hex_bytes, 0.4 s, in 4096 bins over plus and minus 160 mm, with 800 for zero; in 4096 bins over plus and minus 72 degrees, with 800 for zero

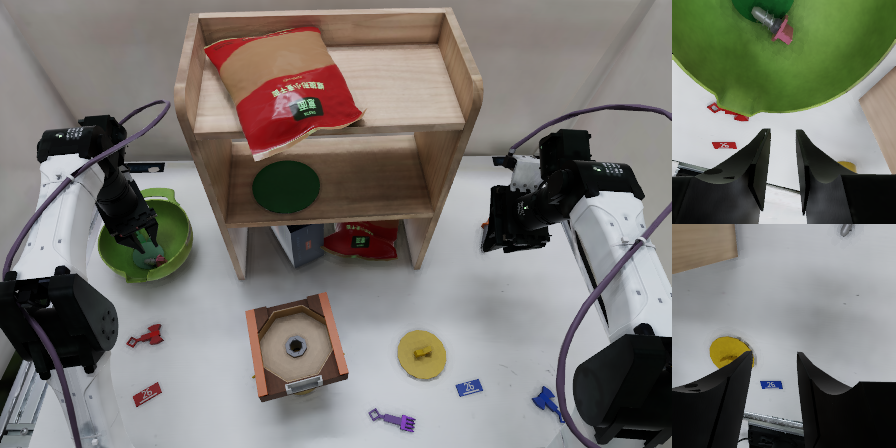R 305 645 401, -20 91 37, 98 19 6, 36. L -350 684 421, -6 99 11, 83 -1 56, 20. Camera 831, 1 83 56, 100 -2 0

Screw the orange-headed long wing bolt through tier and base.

91C951C6B72782E8AF97280A7FB7FA8027F97F7C30
